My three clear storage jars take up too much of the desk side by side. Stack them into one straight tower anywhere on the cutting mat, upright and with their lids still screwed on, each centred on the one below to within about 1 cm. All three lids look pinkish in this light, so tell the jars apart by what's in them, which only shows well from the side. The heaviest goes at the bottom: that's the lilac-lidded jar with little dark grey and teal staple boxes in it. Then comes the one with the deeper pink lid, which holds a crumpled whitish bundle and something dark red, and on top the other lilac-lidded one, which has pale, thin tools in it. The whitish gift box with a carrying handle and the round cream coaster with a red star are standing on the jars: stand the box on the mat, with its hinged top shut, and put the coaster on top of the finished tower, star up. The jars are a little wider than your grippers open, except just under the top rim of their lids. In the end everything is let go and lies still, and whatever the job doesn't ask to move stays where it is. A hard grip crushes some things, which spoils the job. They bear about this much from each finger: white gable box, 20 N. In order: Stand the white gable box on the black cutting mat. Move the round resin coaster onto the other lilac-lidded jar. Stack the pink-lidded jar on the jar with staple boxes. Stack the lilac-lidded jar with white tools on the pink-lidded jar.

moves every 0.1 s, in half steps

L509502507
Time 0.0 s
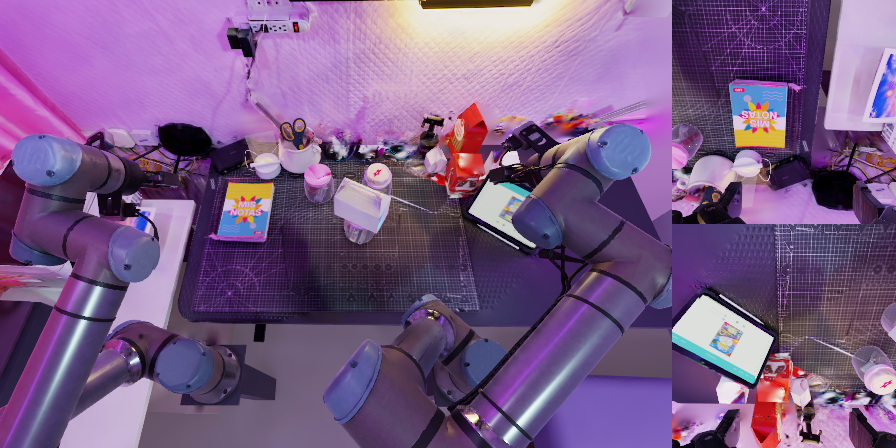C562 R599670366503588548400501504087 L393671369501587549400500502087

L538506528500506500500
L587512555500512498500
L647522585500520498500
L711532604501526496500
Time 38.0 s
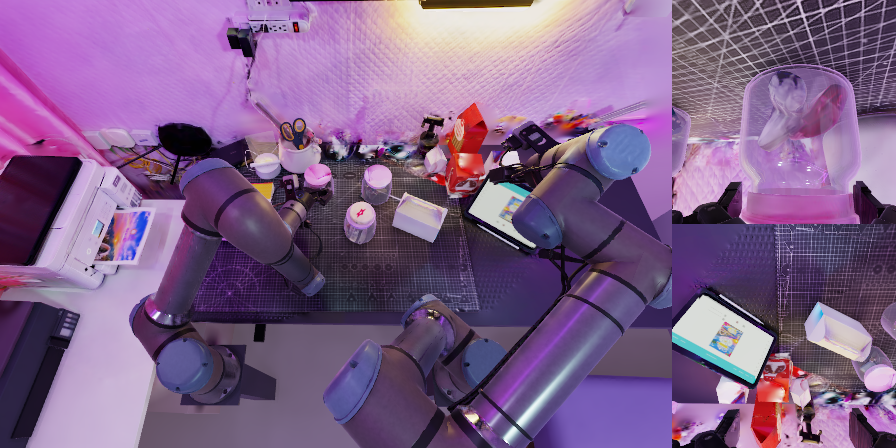C562 R599670366503588548400501504087 L481753430535533588407500537087

L502504510
L501504506
L499504504
L500504502500500500486
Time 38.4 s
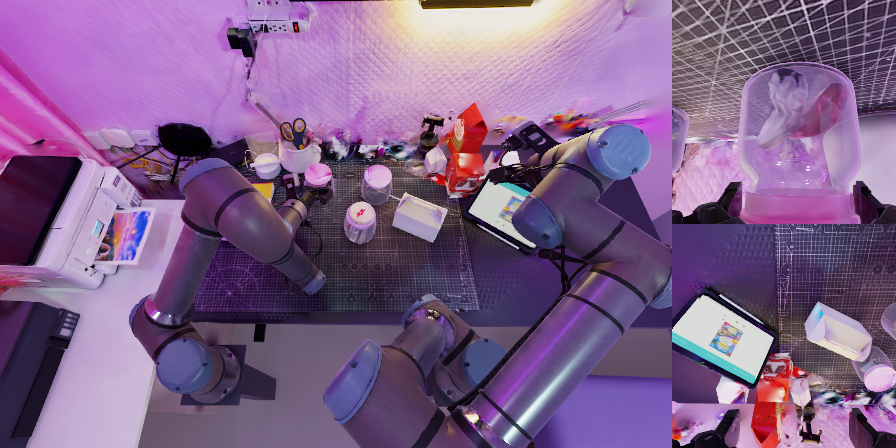C562 R599670366503588548400501504087 L482753431535533588407500537087

L498504500500500500486
L498504500500500500486
hold
L500490500500500500491
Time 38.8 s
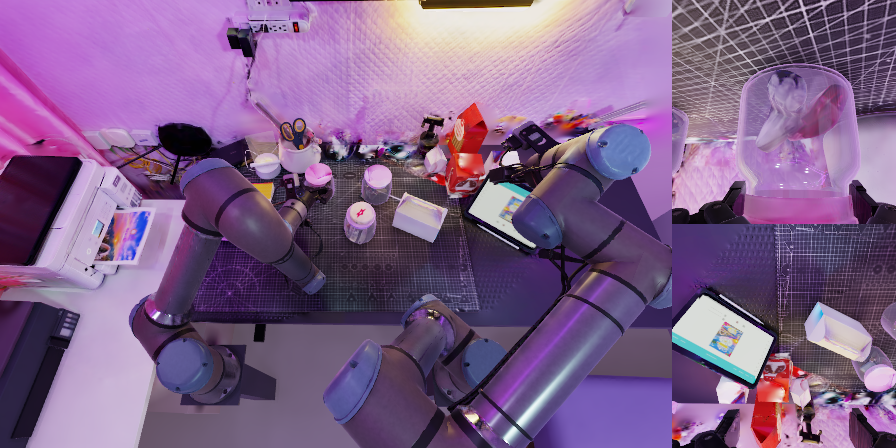C562 R599670366503588548400501504087 L482753431535533588407500537082

L500478500500500500492
L500466500500500500492
L500454500
L500450500
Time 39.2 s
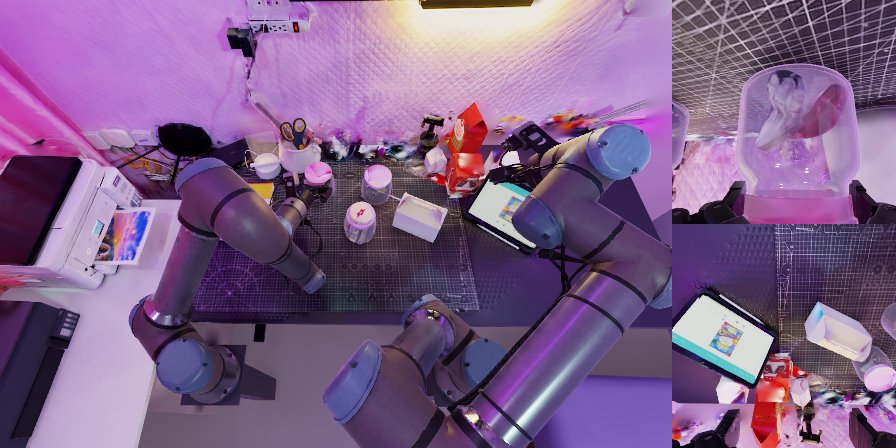C562 R599670366503588548400501504087 L482751431535533588407500537082

L500448500
L500446498
L500454498
L500452498
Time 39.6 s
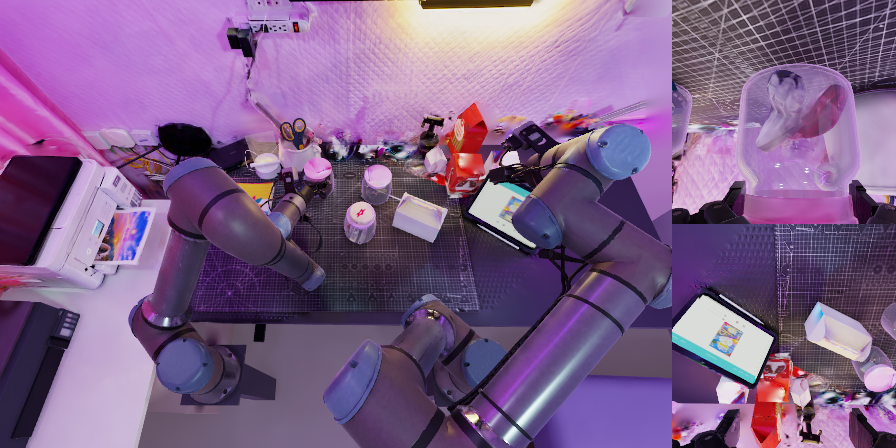C562 R599670366503588548400501504087 L482744432535533588407500537082

L500452498
L500450500
L500448500
L500448500
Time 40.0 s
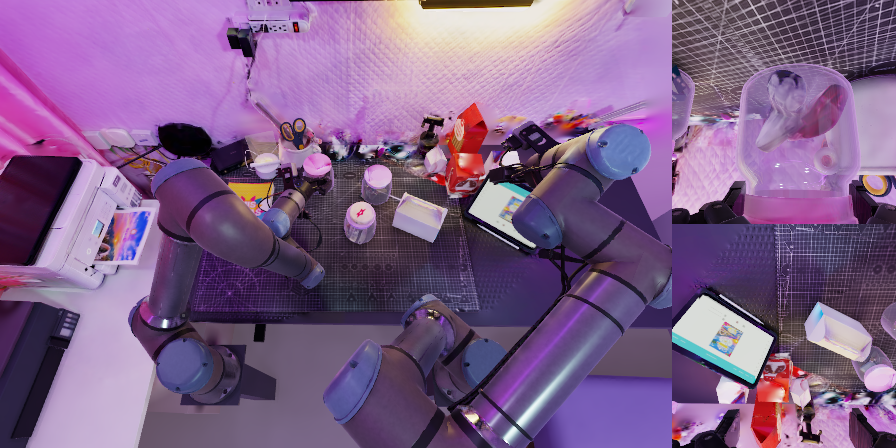C562 R599670366503588548400501504087 L482740432535533588407500537082

L500446498
L498446498
L498454498
L498454498
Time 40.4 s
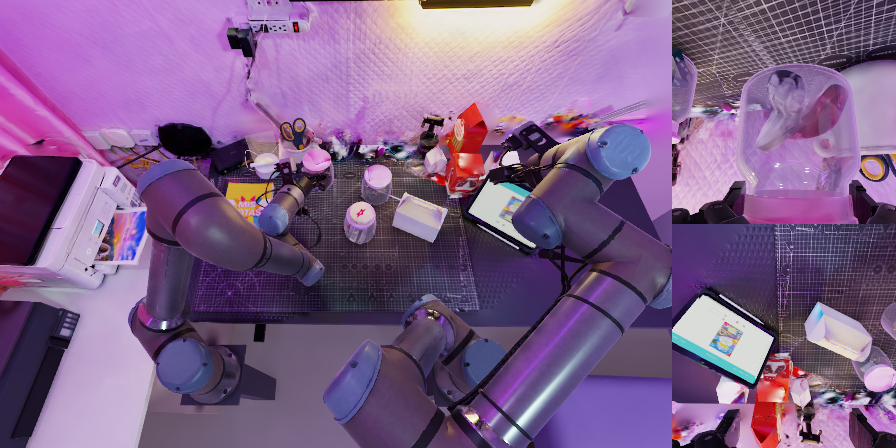C562 R599670366503588548400501504087 L482733432535533588407500537082

L500452498
L500450500
L500448500
L500446500
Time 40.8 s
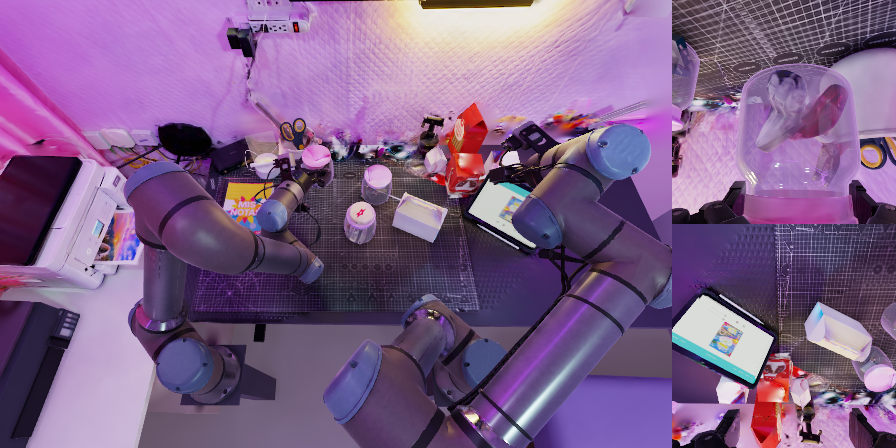C562 R599670366503588548400501504087 L481728431535533588407500537082

L500446500
L500444500
L500452500
L500464500
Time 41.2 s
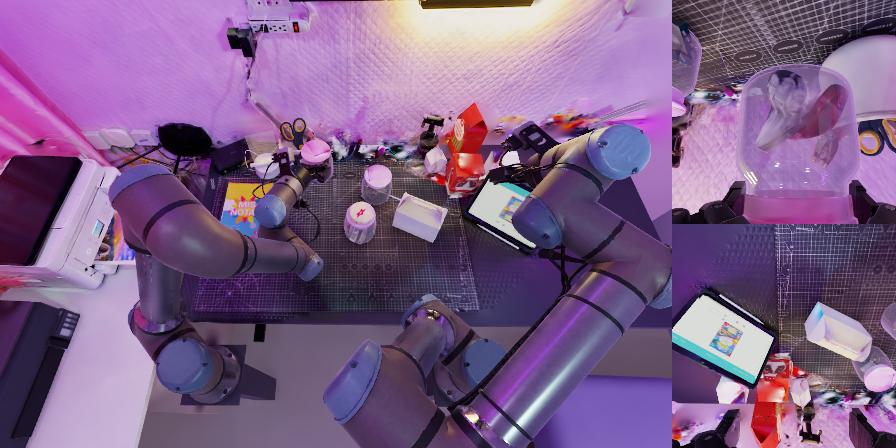C562 R599670366503588548400501504087 L481723432535533588407500537082

L500476498
L500484498
L500490498
L500492500
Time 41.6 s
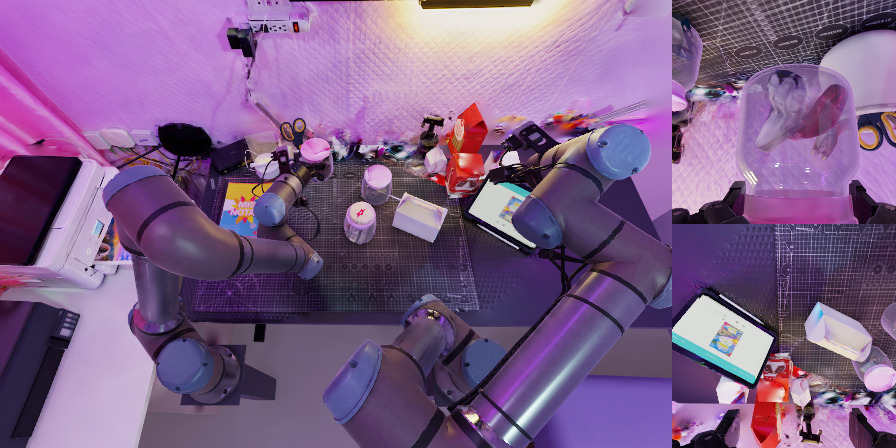C562 R599670366503588548400501504087 L481721431535533588407500537082

L500494500
L500494500
L500496500
hold
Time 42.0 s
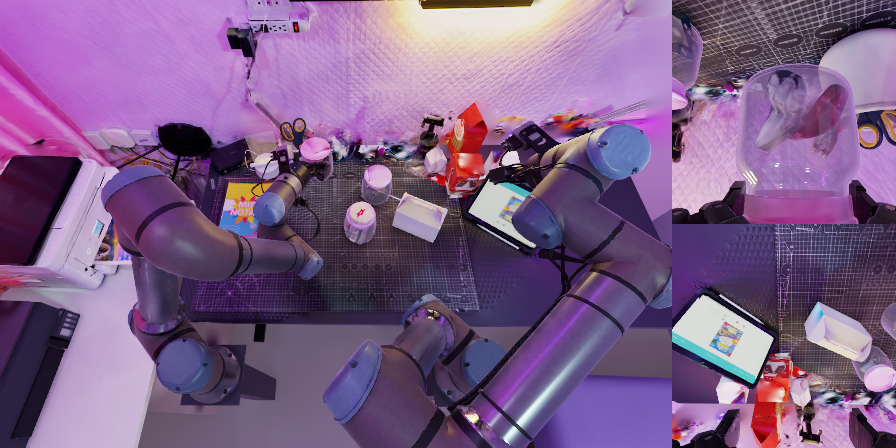C562 R599670366503588548400501504087 L481720431535533588407500537082

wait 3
L532502505
L607504512
L706508513
L791512501
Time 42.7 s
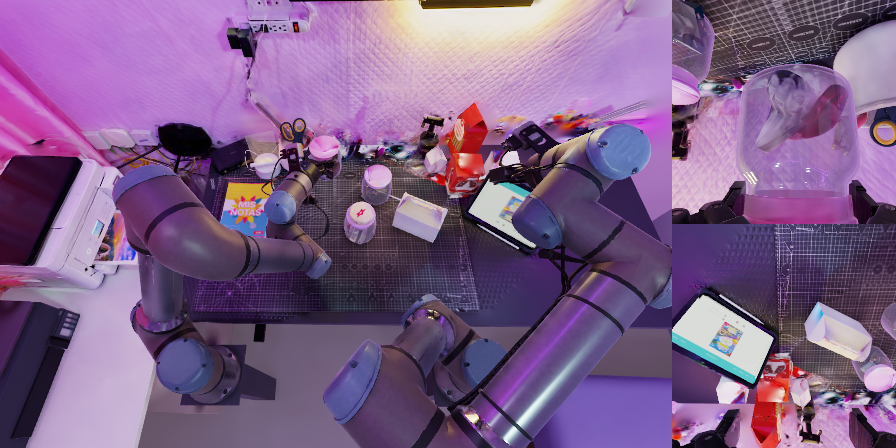C562 R599670366503588548400501504087 L492720433535533588407500537082

L751512495
L764510477
L719510468
L660508473
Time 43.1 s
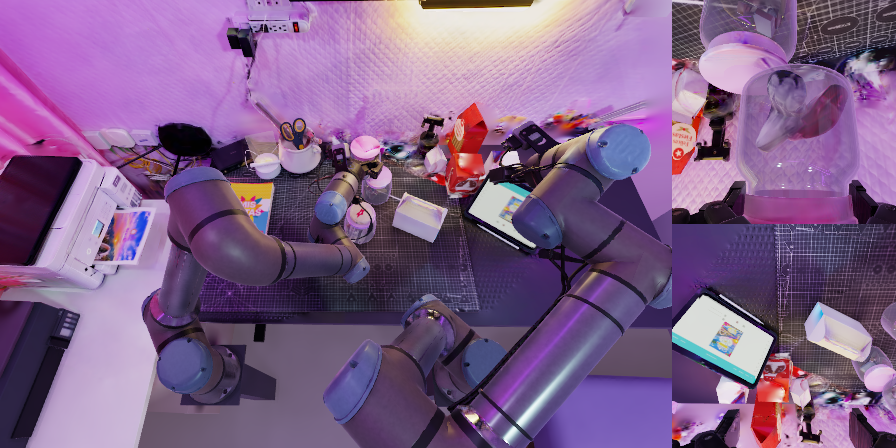C562 R599670366503588548400501504087 L524720431535533588407500537082

L602506479
L554506488
L527506492
L513506496
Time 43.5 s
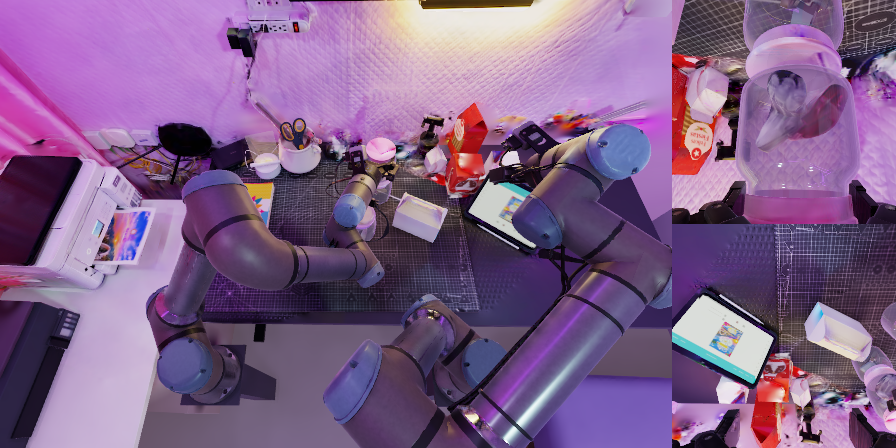C562 R599670366503588548400501504087 L533721430535533588407500537082

L507506497
L502506498
hold
hold
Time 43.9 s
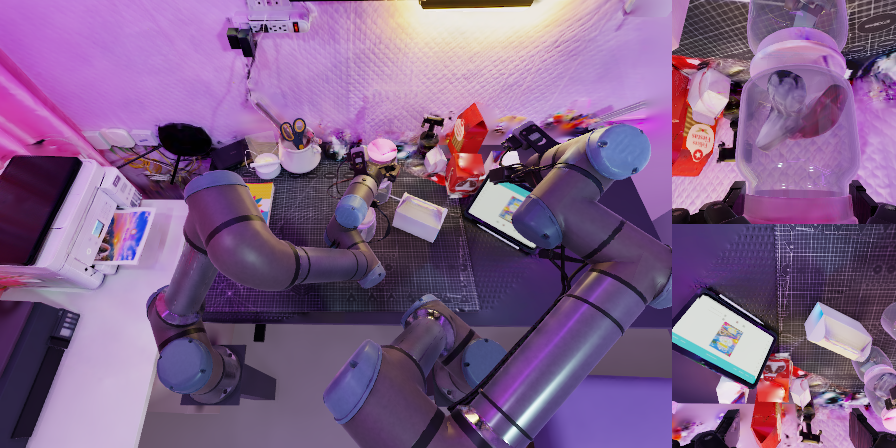C562 R599670366503588548400501504087 L534721429535533588407500537082

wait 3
L496504497
L495510493
L497514493
L497516495
